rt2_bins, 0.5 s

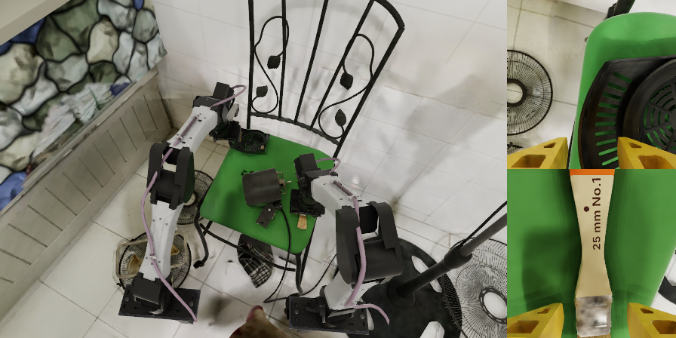R 297 -167 35, 14 -3 -99, -8 -100 2, 37. L 541 92 66, 31 -17 -93, -14 -98 14, 29. Camera -99 -21 919, 52 2 -86, 7 -100 1

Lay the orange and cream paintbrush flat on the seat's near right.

0 121 125 192 128 128 128 152 84 125 199 128 124 129 174
